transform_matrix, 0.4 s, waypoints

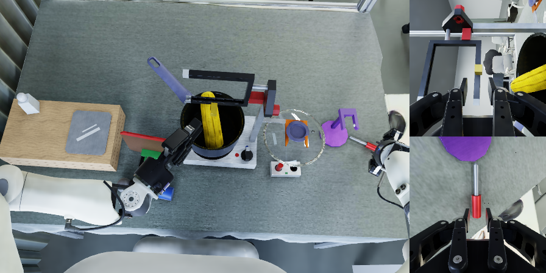R 460 -524 45, 43 -21 -88, 78 -39 48, 29. L 415 -6 273, 80 -60 7, 5 -4 -100, 33. Camera 122 -36 988, 36 1 -93, 4 -100 0
right matrix: 0.444 0.784 0.433 0.460 0.896 -0.389 -0.215 -0.524 0.000 0.484 -0.875 0.045; gripper: 0.029
left matrix: -0.597 0.050 0.801 0.415 -0.802 -0.041 -0.595 -0.006 0.003 -0.998 0.065 0.273; gripper: 0.033

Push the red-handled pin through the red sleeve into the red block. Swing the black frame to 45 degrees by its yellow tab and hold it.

right matrix: 0.446 0.781 0.437 0.460 0.895 -0.392 -0.214 -0.524 0.004 0.487 -0.873 0.045; gripper: 0.030
left matrix: -0.604 0.054 0.795 0.423 -0.797 -0.041 -0.603 -0.015 0.000 -0.998 0.068 0.272; gripper: 0.034
